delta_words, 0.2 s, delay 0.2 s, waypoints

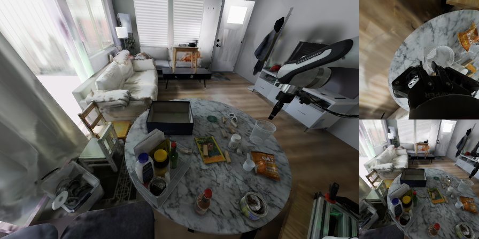R 609 428 597, -6 100 -6, -69 -9 -72, 36. Camera 601, 3 63 78, 100 -5 0

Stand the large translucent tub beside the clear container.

R left 5 down 26 near 6 tipaway 0
